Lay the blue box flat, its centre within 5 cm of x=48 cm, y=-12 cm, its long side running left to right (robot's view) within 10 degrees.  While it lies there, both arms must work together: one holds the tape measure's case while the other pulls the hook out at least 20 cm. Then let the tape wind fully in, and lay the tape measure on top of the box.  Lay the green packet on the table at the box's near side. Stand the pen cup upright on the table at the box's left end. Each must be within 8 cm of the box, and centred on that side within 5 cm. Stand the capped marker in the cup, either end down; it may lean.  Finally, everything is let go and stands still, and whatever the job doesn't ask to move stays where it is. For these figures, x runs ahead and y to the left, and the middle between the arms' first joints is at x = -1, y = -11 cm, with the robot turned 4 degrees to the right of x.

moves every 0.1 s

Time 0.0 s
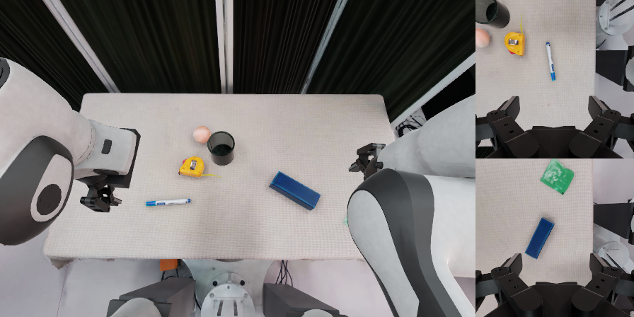C569 R565632277498600504494504400085e560551155 L443633282501600501493501400085e434551163

R498513504500503500495
R495526509499507500495
R492540513499510500495
R490551515498512500500
R488557516497513500500
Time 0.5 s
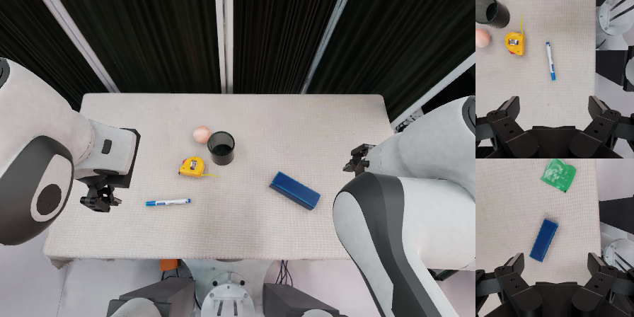C569 R564640280499600505486505401080e560549160 L443633282501600501493501400085e434551163

R491544512497510501500
R491543512497510501500
R492543513497511501500
R491548515498513501500
R493539511498510501500
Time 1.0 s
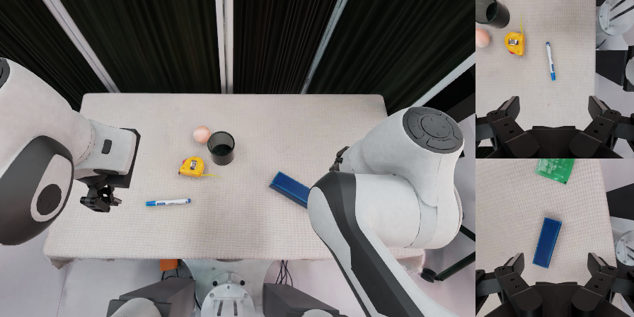C569 R561654284500600504474504403080e559545172 L443633282501600501493501400085e434551163

R493543511497511501500
R492544513497512501500
R491549515498513501500
R493540511498510501500
R493541510497510501500
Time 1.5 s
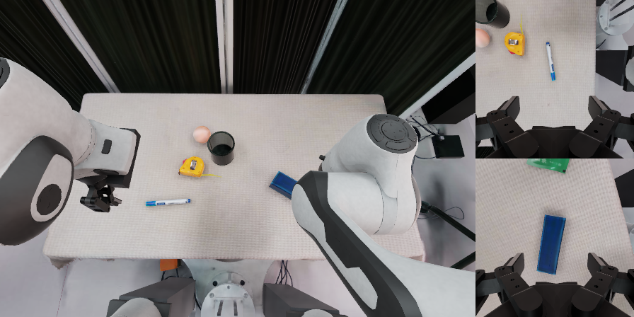C569 R558667289501600503463503407080e559543186 L443633282501600501493501400085e434551163

R493538510497510501500
R493536512498510501500
R494533512498508501500
R495529512498507501500
R497522510498506501500
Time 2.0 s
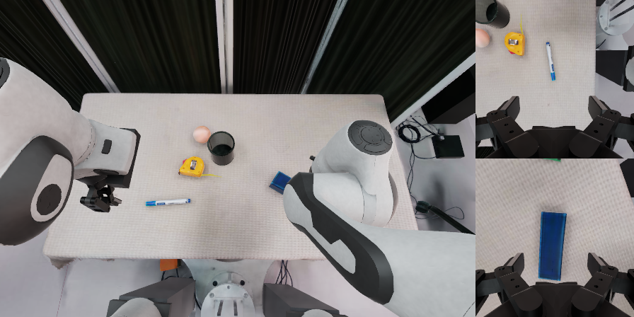C569 R556677291500600501455501411080e559542197 L443633282501600501493501400085e434551163

R497519509499505501500
R497517508499504500500
R497516508499504500500
R497516507499504500500
R498516507499504500500
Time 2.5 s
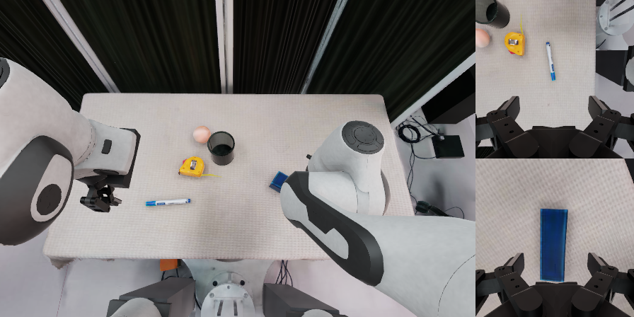C569 R555681292500600501451501413080e559543203 L443633282501600501493501400085e434551163

R499517507499504500500
R499515507499503500500
R500513506
R500510505
R500508504
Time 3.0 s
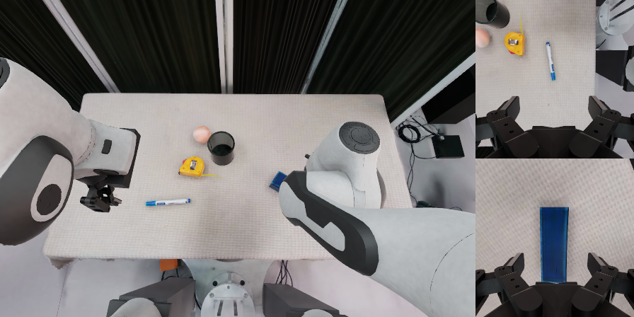C569 R555683293499600501449500414080e560543206 L443633282501600501493501400085e434551163

R500507504
R500507504
R501507504
R501507503
R501507503
R501507503
R500507503
R500507503
R500507503
R501506503
R501505503
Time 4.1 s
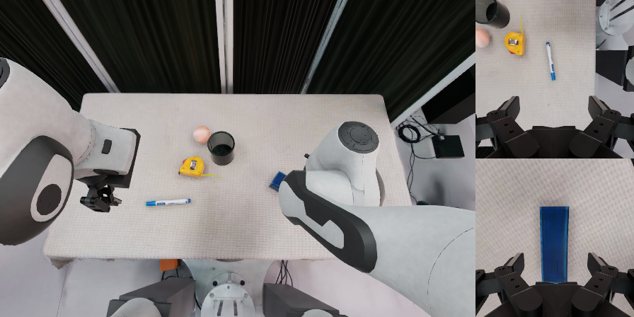C569 R555684293499600500449500414080e560544207 L443633282501600501493501400085e434551163

R501504503
R501504502
R501503502
R501503501
R501503501
R501502501
R501502501
R501502501
R501502501
R501502501
R501502501
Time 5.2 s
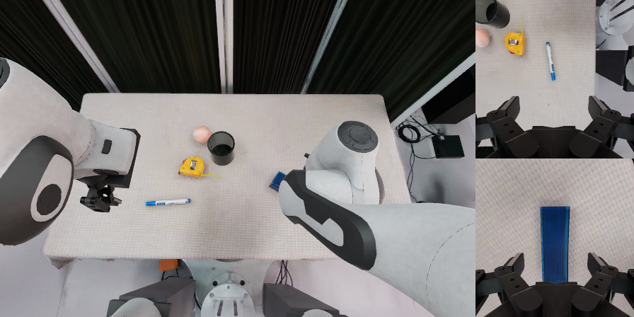C569 R555684294499600500449500414080e560544208 L443633282501600501493501400085e434551163

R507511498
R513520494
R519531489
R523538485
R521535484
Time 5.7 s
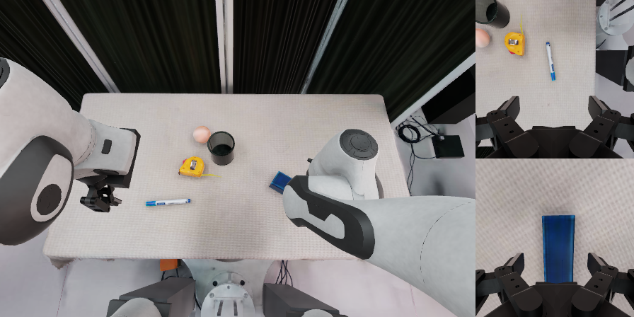C569 R559692293500600501447500415080e561545214 L443633282501600501493501400085e434551163

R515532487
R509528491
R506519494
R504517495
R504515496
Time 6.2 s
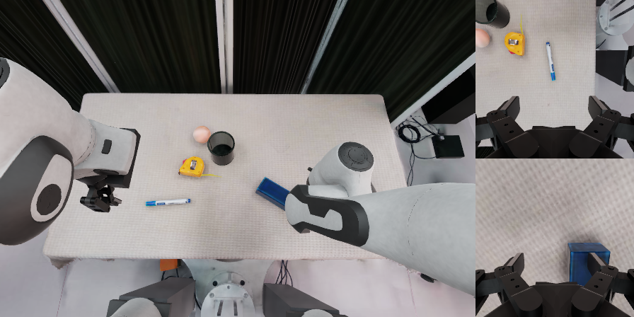C569 R561702291499600500448499415080e563548223 L443633282501600501493501400085e434551163

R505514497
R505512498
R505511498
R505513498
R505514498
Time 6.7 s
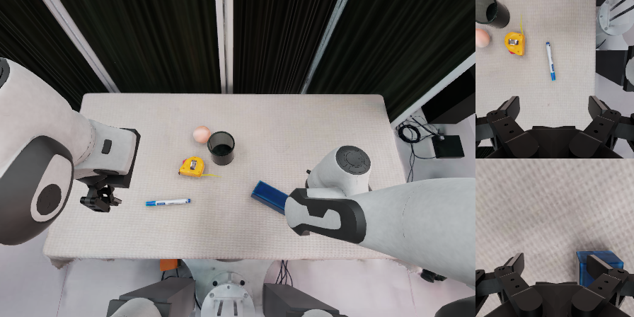C569 R561705290499600500449500414080e564550226 L443633282501600501493501400085e434551163

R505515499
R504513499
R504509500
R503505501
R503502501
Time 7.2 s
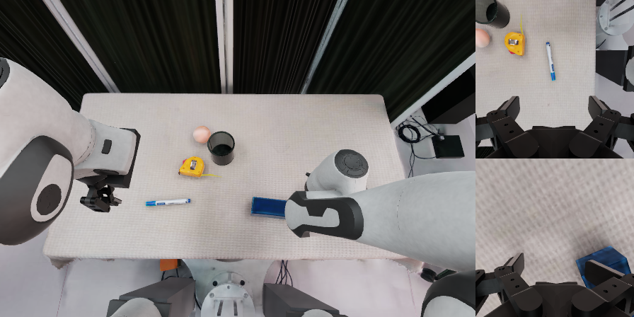C569 R561708289499600500449499414080e565551229 L443633282501600501493501400085e434551163

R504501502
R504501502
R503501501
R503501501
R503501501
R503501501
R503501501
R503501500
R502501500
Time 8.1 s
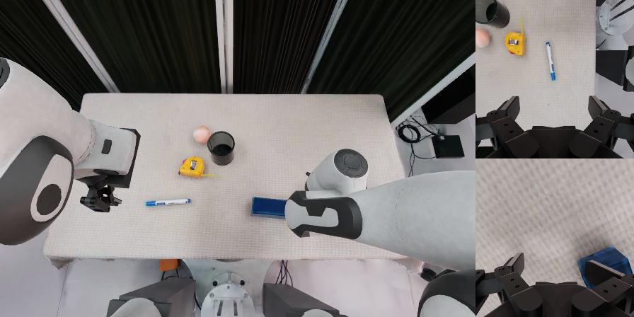C569 R562708290499600500449500414080e564551229 L443633282501600501493501400085e434551163

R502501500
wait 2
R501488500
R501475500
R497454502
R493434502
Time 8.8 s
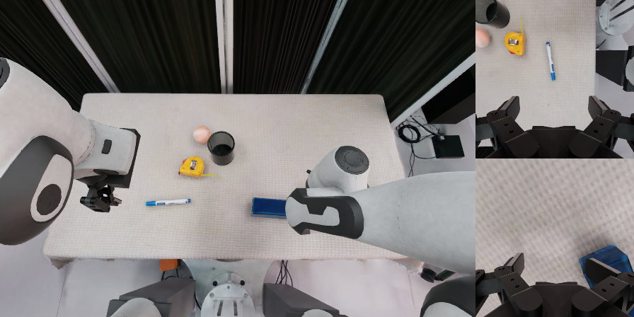C569 R562705292500600500448500414080e564550226 L443633282501600501493501400085e434551163

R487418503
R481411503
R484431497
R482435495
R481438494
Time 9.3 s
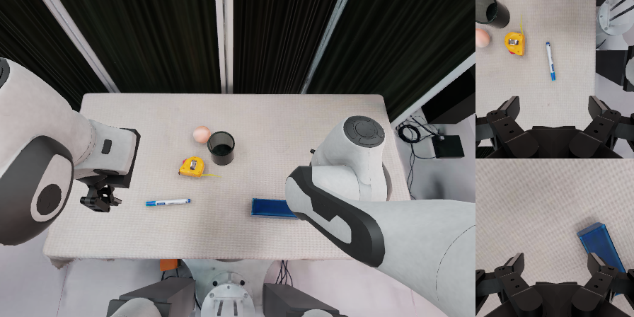C569 R559683296502600501448502415080e560544208 L443633282501600501493501400085e434551163

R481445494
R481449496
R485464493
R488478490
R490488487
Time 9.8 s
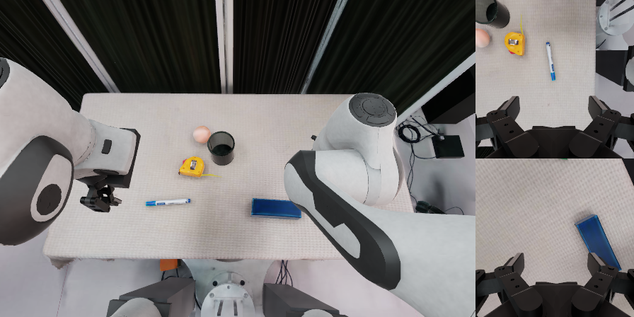C569 R556669299502600501449502414080e559543198 L443633282501600501493501400085e434551163

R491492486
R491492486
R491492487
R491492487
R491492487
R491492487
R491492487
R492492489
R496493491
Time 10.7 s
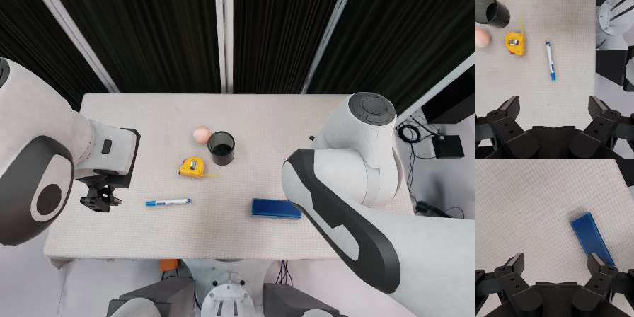C569 R554668297500600500448500415080e559542197 L443633282501600501493501400085e434551163

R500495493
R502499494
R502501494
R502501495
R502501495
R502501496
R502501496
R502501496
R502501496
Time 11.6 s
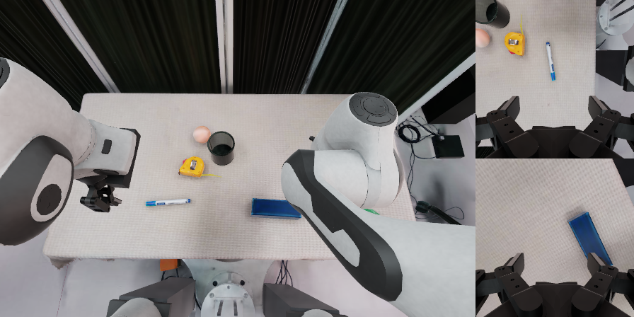C569 R553667296500600500448500415080e558542195 L443633282501600501493501400085e434551163

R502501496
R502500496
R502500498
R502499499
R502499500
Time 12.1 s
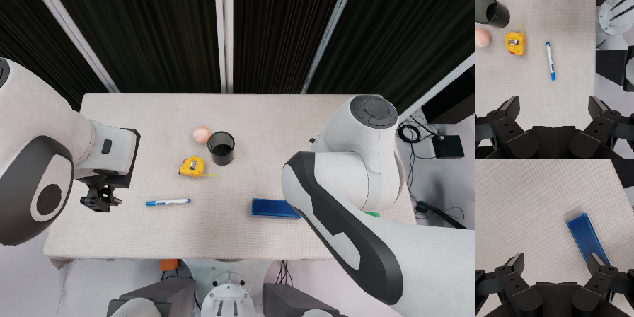C569 R553667295500600500449499414080e558542194 L443633282501600501493501400085e434551163

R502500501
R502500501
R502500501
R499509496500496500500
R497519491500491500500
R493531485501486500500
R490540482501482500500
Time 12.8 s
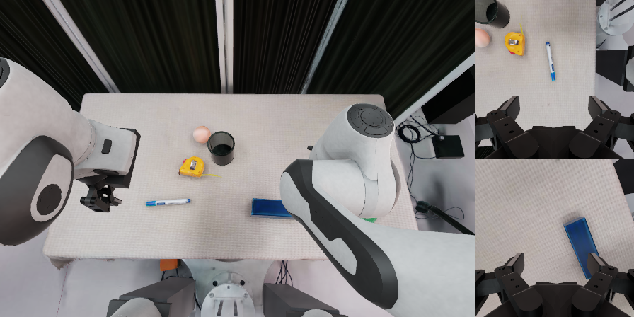C569 R553670293500600499455499411080e558542194 L443633282501600501493501400085e434551163

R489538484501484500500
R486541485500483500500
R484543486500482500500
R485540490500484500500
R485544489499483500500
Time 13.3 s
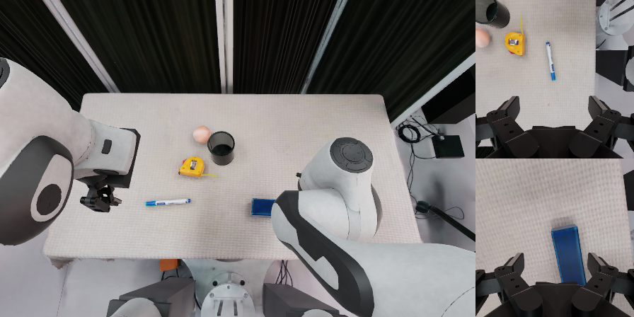C569 R550683284500600501477501403080e558543197 L443633282501600501493501400085e434551163

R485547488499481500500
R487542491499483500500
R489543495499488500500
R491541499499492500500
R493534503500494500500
